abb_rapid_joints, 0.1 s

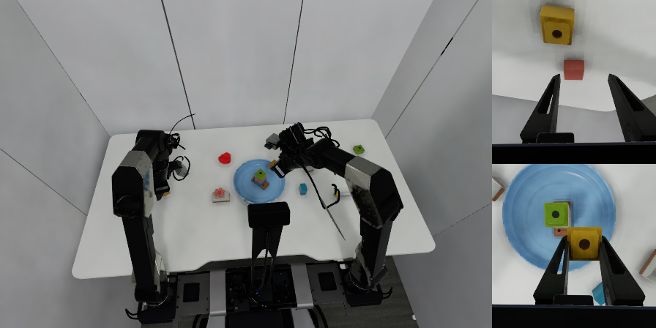R joints 32 109 -89 35 7 -10, 350 -83 119, 40 40 -82, 71 -71 0, 31. L joints -8 120 -102 81 17 56, 306 341 68, -13 32 -94, -91 -42 -2, 55. Camera -151 44 878, 56 -3 -83, -7 -100 -1
T_ROB_R: MoveAbsJ [32.4,109.2,-88.6,35.4,7.3,-10.3], vmax, fine, tool0;
T_ROB_R: g_MoveTo 31.4;
T_ROB_L: MoveAbsJ [-8.0,119.8,-101.6,80.7,17.0,55.9], vmax, fine, tool0;
T_ROB_L: g_MoveTo 55.2;

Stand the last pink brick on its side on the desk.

T_ROB_R: MoveAbsJ [33.7,110.3,-89.3,34.6,6.6,-9.3], vmax, fine, tool0;
T_ROB_R: g_MoveTo 18.1;
T_ROB_L: MoveAbsJ [-5.9,120.3,-100.3,79.9,19.3,58.1], vmax, fine, tool0;
T_ROB_L: g_MoveTo 55.7;
